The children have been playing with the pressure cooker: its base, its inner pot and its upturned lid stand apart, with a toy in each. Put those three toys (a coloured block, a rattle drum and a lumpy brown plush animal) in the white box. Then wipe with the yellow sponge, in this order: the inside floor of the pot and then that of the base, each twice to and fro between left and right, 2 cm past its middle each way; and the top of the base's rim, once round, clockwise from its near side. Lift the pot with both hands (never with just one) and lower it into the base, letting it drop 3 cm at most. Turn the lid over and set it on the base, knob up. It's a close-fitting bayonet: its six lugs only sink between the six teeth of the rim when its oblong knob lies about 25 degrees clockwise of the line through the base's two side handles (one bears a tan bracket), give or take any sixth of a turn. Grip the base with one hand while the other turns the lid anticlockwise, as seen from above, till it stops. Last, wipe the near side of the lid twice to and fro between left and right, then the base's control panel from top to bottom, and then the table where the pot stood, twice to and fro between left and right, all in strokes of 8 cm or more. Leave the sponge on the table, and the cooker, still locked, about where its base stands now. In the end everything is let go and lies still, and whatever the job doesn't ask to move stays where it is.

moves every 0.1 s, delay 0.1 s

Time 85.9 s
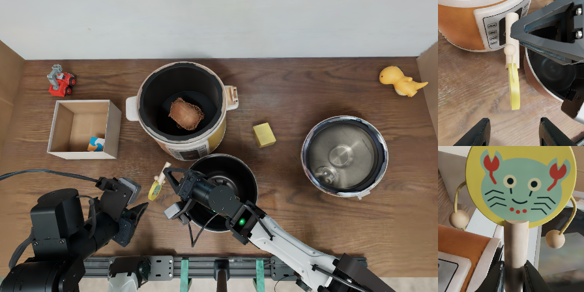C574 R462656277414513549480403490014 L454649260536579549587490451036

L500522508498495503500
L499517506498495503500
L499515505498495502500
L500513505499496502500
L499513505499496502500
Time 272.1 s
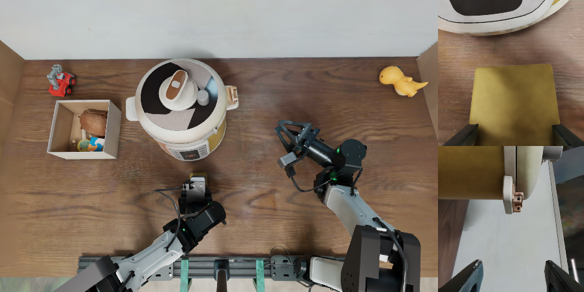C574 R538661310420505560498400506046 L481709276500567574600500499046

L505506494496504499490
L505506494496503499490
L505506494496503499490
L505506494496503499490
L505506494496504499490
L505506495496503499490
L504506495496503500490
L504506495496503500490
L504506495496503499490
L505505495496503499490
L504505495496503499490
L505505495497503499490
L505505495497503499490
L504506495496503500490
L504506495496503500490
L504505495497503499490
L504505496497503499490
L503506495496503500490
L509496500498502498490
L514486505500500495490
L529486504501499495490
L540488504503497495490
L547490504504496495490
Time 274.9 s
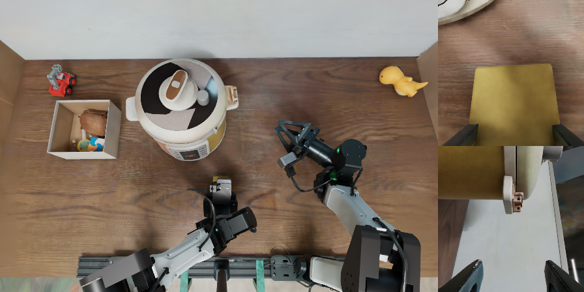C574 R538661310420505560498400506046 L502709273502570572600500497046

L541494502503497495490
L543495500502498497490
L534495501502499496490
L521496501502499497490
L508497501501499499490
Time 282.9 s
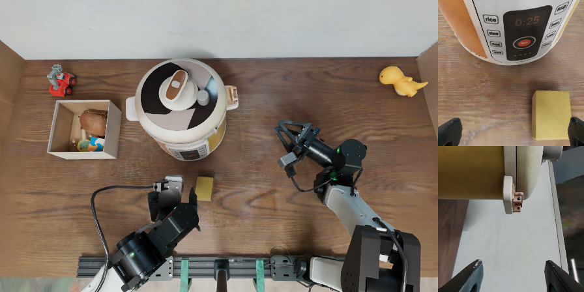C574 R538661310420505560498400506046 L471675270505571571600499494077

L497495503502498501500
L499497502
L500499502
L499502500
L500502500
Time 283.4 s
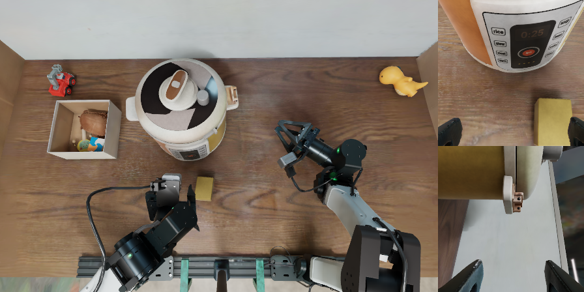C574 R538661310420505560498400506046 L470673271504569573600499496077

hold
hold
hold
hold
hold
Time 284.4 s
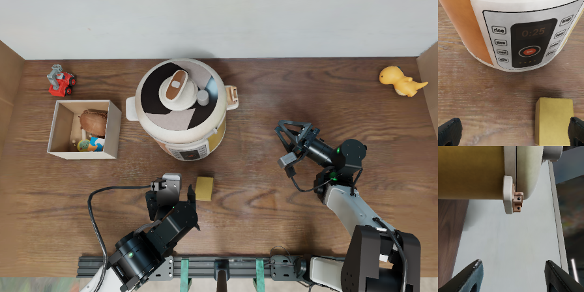C574 R538661310420505560498400506046 L470674271503569572600500496077

hold
hold
hold
hold
hold
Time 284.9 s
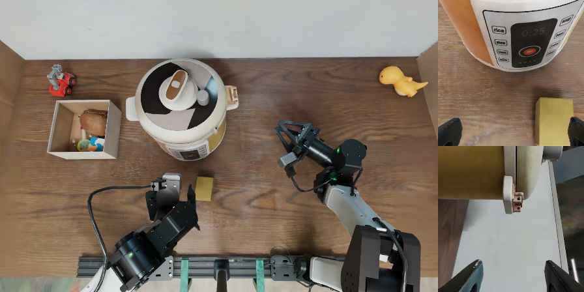C574 R538661310420505560498400506046 L470674271503569572600500496077

done
